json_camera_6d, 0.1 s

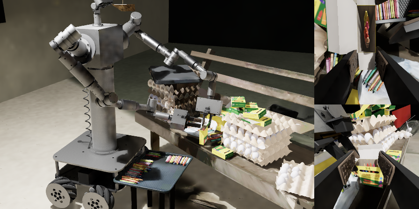R 248 111 1900, 97 19 -12, -21 55 -81, 42. L 296 126 1939, -14 99 7, -88 -16 44, 28. Camera 884, 0 -94 -34
{"right": {"position": [0.248, 0.111, 1.900], "rotation": [0.085, -0.817, -0.571, -0.207, 0.546, -0.812], "gripper": 0.042}, "left": {"position": [0.296, 0.126, 1.939], "rotation": [-0.445, 0.003, -0.896, -0.885, -0.159, 0.438], "gripper": 0.028}}

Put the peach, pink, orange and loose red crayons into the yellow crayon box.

{"right": {"position": [0.217, 0.103, 1.896], "rotation": [0.089, -0.818, -0.568, -0.214, 0.542, -0.813], "gripper": 0.041}, "left": {"position": [0.299, 0.128, 1.946], "rotation": [-0.438, -0.039, -0.898, -0.885, -0.160, 0.438], "gripper": 0.025}}
